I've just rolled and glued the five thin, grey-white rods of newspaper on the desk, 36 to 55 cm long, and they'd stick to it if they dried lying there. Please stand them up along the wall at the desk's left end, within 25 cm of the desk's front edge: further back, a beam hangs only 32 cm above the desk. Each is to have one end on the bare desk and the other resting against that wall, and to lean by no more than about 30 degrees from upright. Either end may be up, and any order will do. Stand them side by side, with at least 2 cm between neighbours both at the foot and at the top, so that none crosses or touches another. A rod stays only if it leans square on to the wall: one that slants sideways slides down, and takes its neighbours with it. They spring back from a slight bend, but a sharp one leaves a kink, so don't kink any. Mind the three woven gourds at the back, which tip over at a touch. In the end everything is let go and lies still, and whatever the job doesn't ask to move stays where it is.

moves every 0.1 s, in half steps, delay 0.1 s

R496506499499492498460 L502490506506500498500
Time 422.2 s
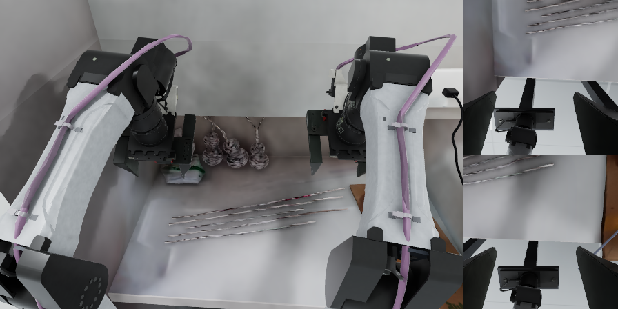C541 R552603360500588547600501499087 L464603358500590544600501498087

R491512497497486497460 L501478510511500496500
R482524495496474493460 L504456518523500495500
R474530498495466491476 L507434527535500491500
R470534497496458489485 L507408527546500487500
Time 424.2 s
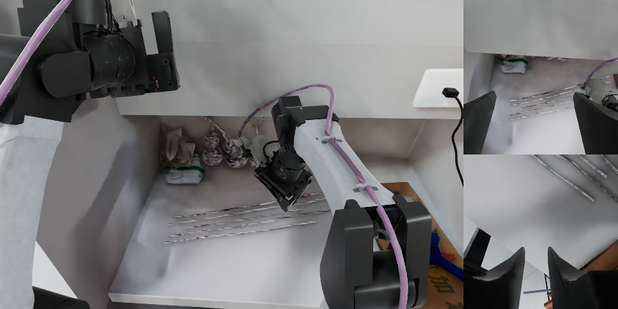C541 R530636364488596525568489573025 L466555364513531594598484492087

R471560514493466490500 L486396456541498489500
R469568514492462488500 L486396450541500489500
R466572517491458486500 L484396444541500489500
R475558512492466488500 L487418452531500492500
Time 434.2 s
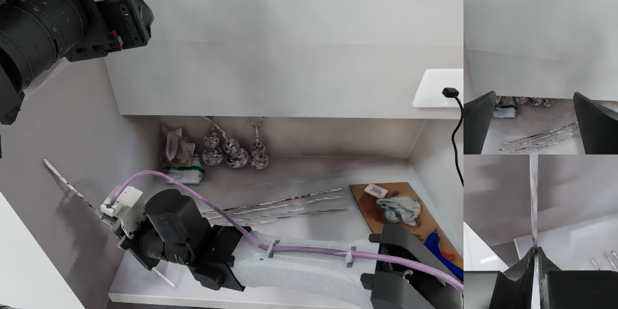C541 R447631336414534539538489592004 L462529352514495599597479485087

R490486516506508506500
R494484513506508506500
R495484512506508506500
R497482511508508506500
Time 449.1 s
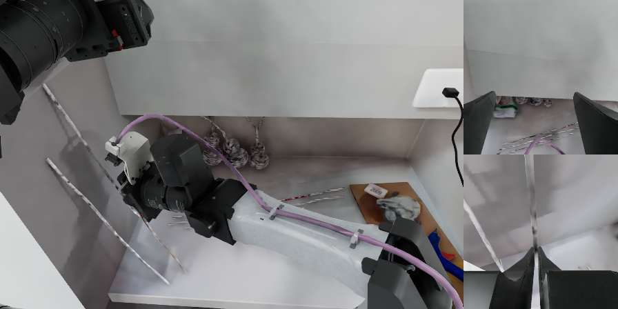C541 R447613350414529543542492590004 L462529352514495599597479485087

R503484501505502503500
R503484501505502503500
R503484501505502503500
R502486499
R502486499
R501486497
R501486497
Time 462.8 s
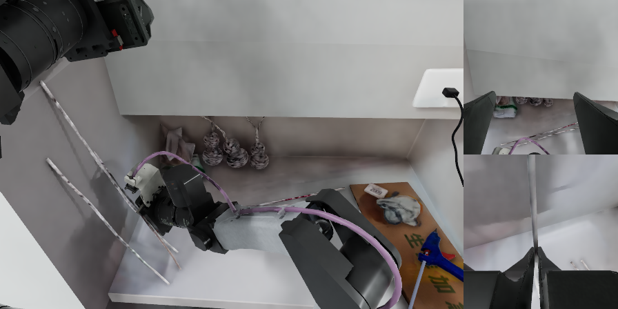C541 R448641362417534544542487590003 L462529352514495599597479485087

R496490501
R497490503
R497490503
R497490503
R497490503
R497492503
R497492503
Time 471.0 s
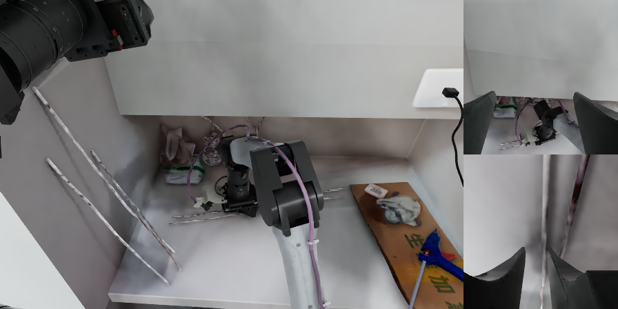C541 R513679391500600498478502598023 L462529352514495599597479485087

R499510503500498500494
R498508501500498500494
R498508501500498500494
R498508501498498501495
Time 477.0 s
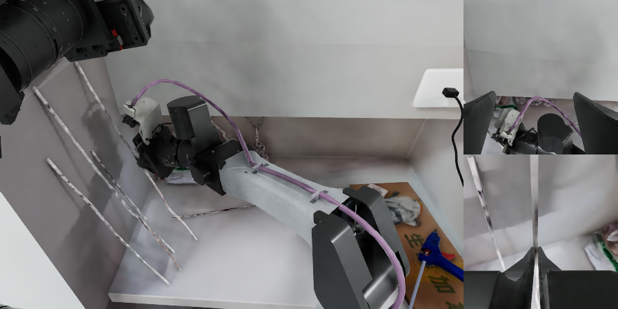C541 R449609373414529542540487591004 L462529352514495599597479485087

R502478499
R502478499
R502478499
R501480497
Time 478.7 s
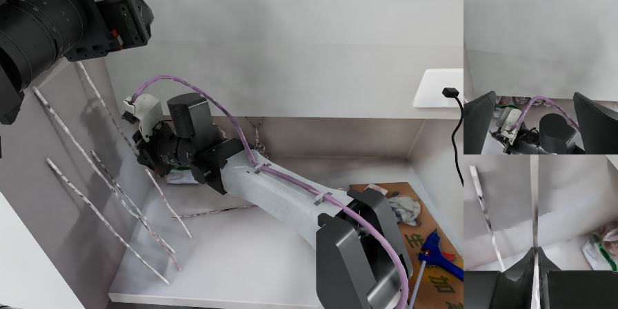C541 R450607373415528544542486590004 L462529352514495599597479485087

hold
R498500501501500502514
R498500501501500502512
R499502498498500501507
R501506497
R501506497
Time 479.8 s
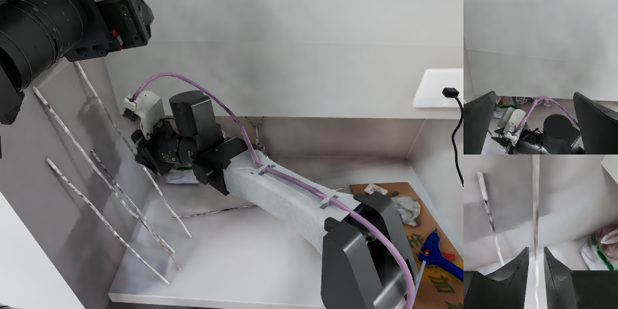C541 R451604372414526545542485590016 L462529352514495599597479485087

R562572490495492472500
R561588495495490466500
R549580497498488469500
R549578497501488470509
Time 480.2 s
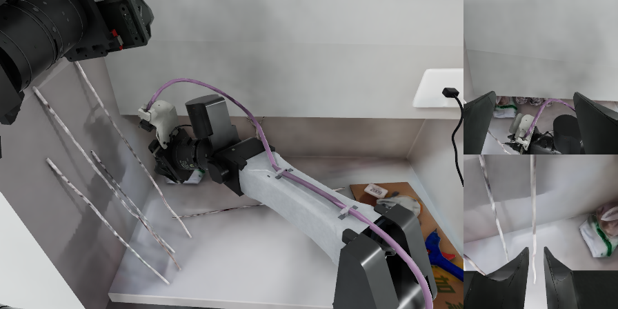C541 R460610370417536542539484591016 L462529352514495599597479485087

R552580498500486468509
R558588498500486466505
R540566500501488477500
R540570502498488475500
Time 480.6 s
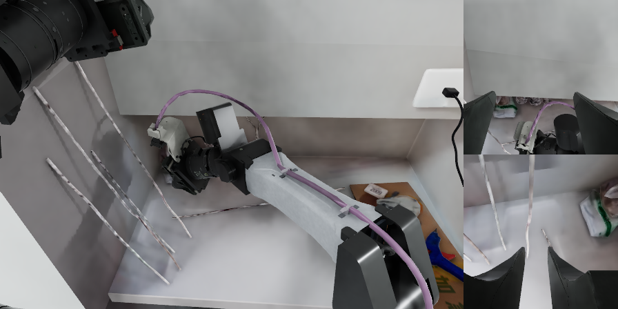C541 R469621369422550538532478592024 L462529352514495599597479485087

R547582502495488472500
R556596505493488466500
R542588505495490472500
R542594507493488471500
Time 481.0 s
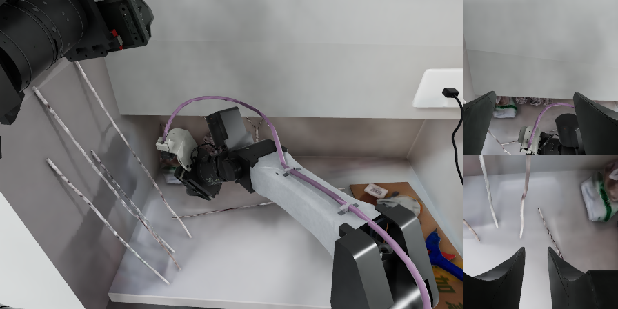C541 R475626370427558536526475593024 L462529352514495599597479485087

R551602509491490467500
R561612512490490463500
R551596509492492469500
R554594512492490469500
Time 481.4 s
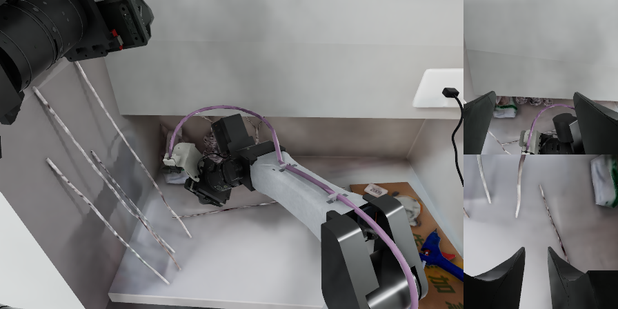C541 R482637371434569531517473595024 L462529352514495599597479485087

R559596514491490467500
R569606518490490463500
R554588512492492469500
R557584515492490469500
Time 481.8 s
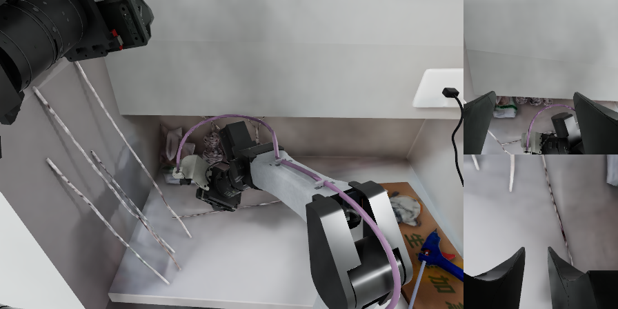C541 R489646374442576528510473596024 L462529352514495599597479485087

R564586517489490466500
R573594525488490462500
R556570524493490471500
R555556535497490472500
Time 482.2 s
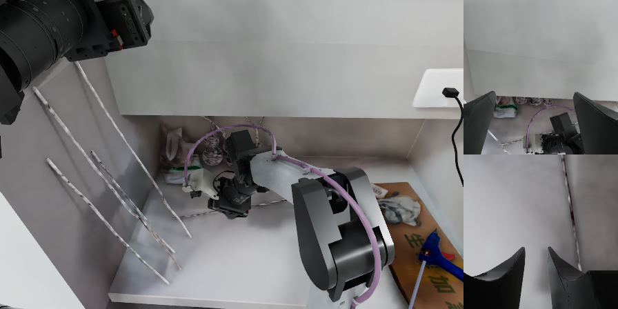C541 R498659376454586521502477597024 L462529352514495599597479485087

R562552541496488470500
R572562546493488465500
R556554530493490471500
R558546536493488471500
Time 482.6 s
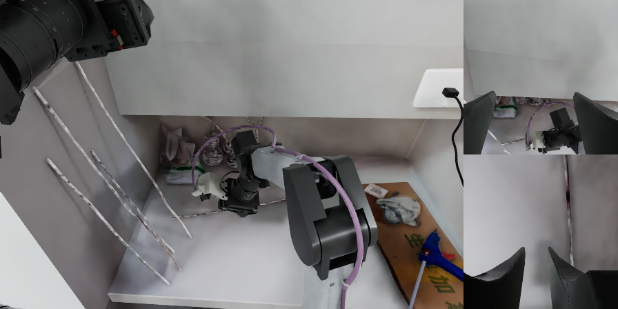C541 R505664381464591519496478597024 L462529352514495599597479485087

R562540543490488468500
R570544553489488466500
R568546549489488466500
R563540545490488468500
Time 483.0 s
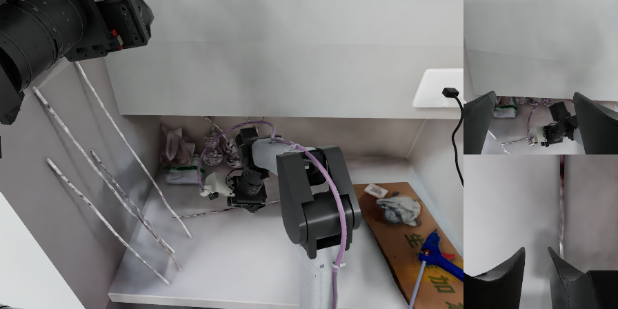C541 R513668388476596514488482598024 L462529352514495599597479485087

R557534540491488471500
R551532534490490476500
R537530517490494482500
R532530513491494484500
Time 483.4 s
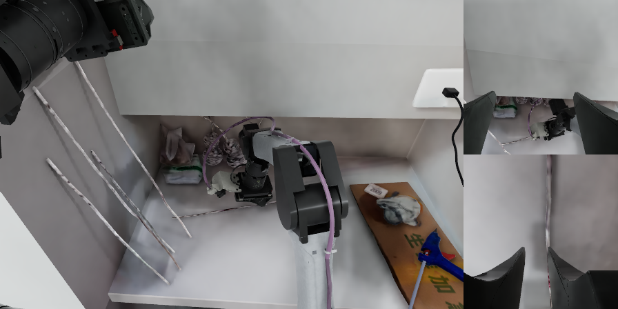C541 R520670395488599511481487597024 L462529352514495599597479485087

R529530512489496487500
R530530514489496487500
R531532511489498487500
R528532510490498489500
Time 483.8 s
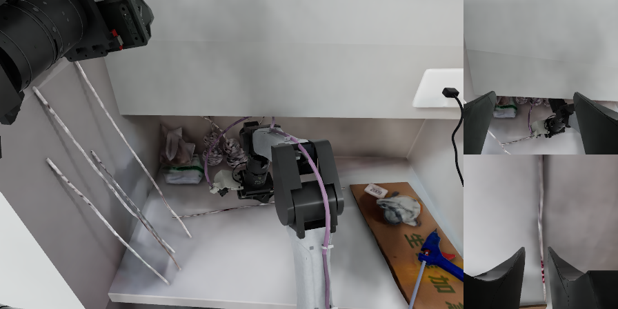C541 R523671398493599509479489597024 L462529352514495599597479485087

R528530510488496489500
R528532510488496489500
R525532507489498491500
R521532500491498492500
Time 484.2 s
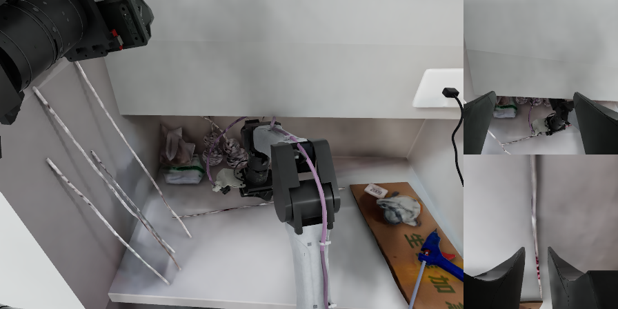C541 R524671400495600508478491597024 L462529352514495599597479485087

R517530494491498492500
R515530493492498494500
R515530493490500495500
R515530493490500495500
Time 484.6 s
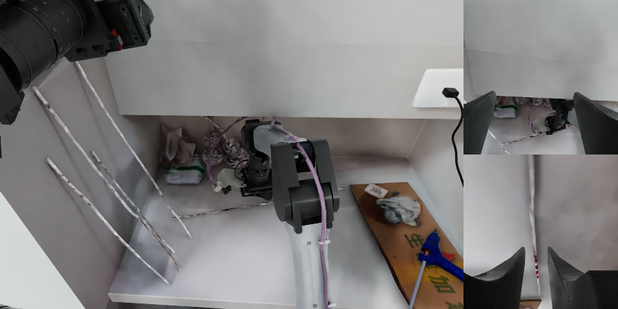C541 R525671401496600508477492597024 L462529352514495599597479485087

R513526494492500496500
R510516497
R504504499
hold
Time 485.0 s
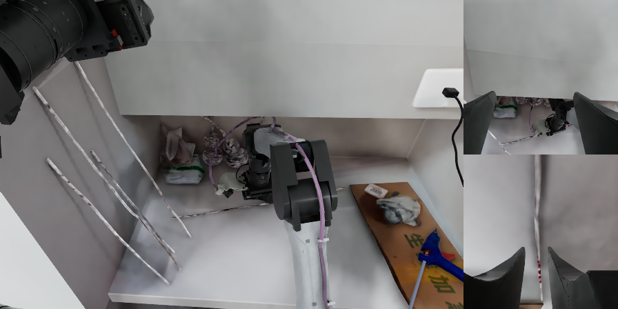C541 R527674400498600505477495597024 L462529352514495599597479485087

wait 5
R498514501
R499530503
R500536500
R501538496
R501528489496500499495
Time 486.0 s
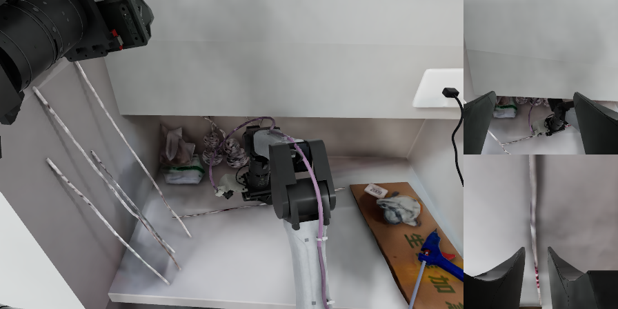C541 R527677401498600505477495597024 L462529352514495599597479485087

R502522487496500499495
R501516489497500499494
R501514489497500499494
R501512489497500499494
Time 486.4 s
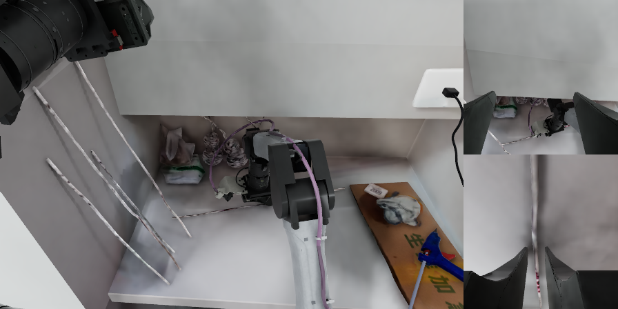C541 R527679401498600504477496597017 L462529352514495599597479485087

R501512491497500499495
R501510491498500501495
R499510492498500501495
R499510492498500501495
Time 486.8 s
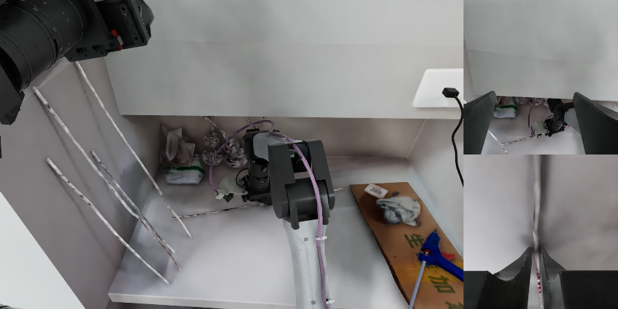C541 R527679401499600504477496597008 L462529352514495599597479485087

R499510492498500501495
R498508492
R498508492
R498508492
R498508492
R498492492498500501507
R499476490
R489466480505504503500
R482456470511508503500
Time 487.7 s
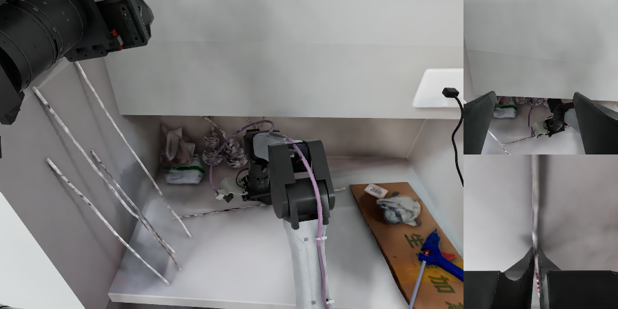C541 R527679400499600504477496597004 L462529352514495599597479485087

R472446452521516506500
R458436448528522510500
R449424445532526515500
R448420443533530519500
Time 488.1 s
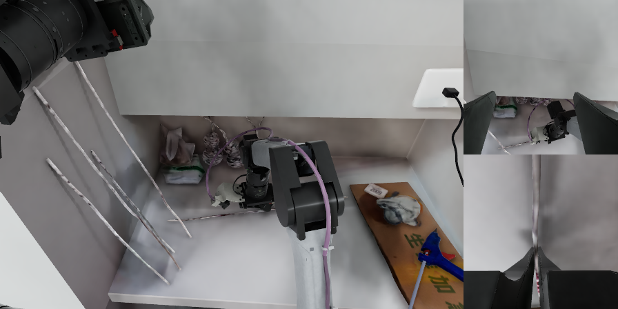C541 R525677393499600508481492598004 L462529352514495599597479485087

R464438461524526515500
R463432464522526522500
R459426463524528530500
R447402458524526541500
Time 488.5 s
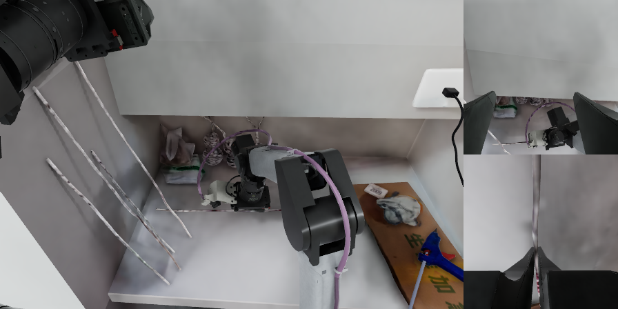C541 R519668385493597523495476597004 L462529352514495599597479485087

R434384465524526549500
R428380473520522555500
R426386473515518558500
R421388477511514561500
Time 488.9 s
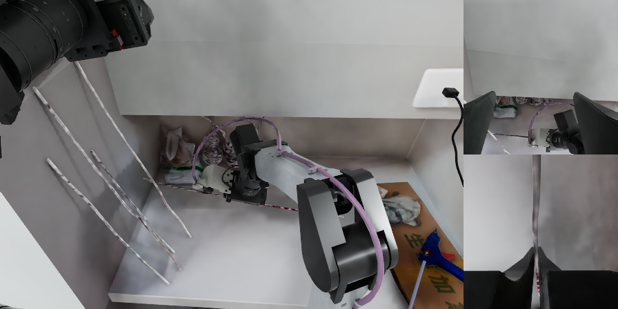C541 R512653381479590537512465593004 L462529352514495599597479485087

R417382483510510562500
R406374490508506565500
R400364497511504566500
R392366497510500568500
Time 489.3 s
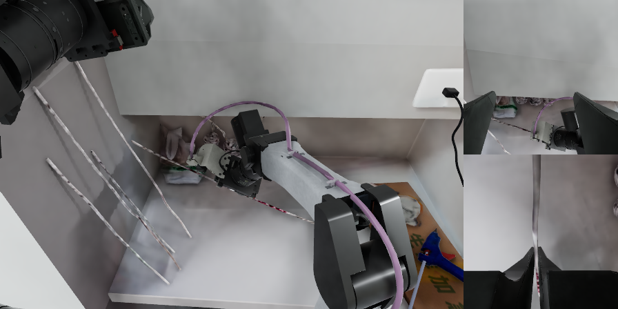C541 R503641380459581542528467590004 L462529352514495599597479485087

R387368496510498568500
R384374493507496567500
R385380489505494568500
R391390487504492564500
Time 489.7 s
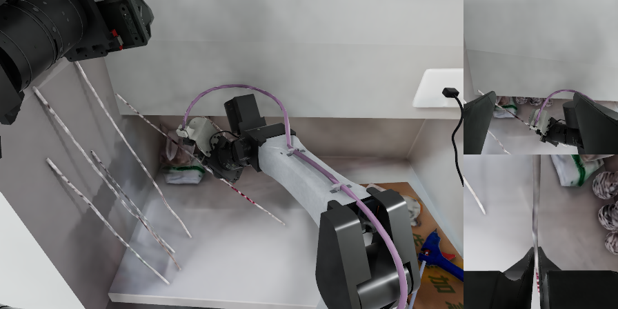C541 R487627383439564547538472588004 L462529352514495599597479485087

R396400483502492558500
R419422478498492545500
R423440477494492540500
R421450483496492539500
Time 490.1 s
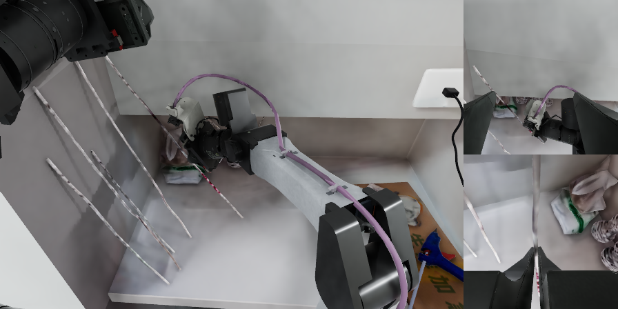C541 R474617384425545548542477588004 L462529352514495599597479485087

R438466482493492532500
R443496481489492525500
R446508484488494521500
R450508482488492516500
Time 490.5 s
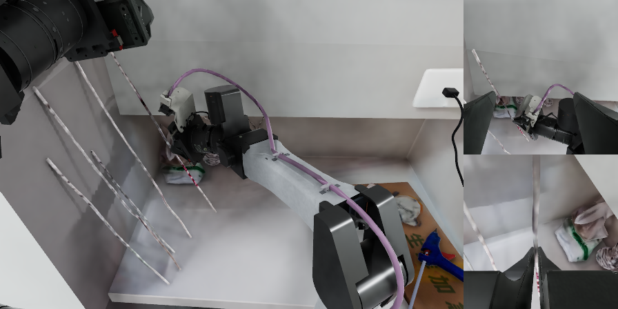C541 R464610385417530548544481588004 L462529352514495599597479485087

R460516481489494510500
R468516485494496506500
R470516486496496506500
R477514488495498504500
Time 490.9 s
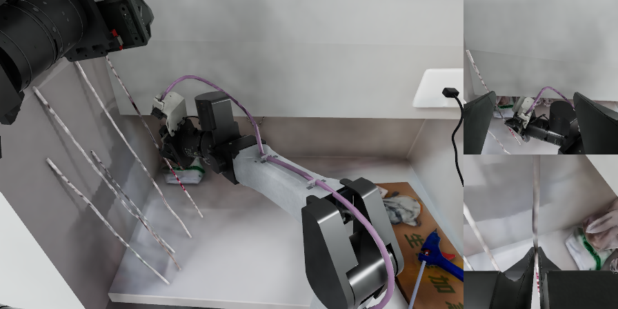C541 R458613385415527545543486589004 L462529352514495599597479485087

R482512491
R482510491
R480510492
R485508492
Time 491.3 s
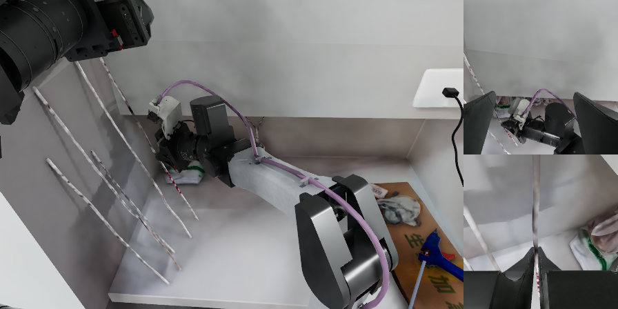C541 R456615385415527544542487590004 L462529352514495599597479485087

R487508492
R489504493
R489502491
R491502492
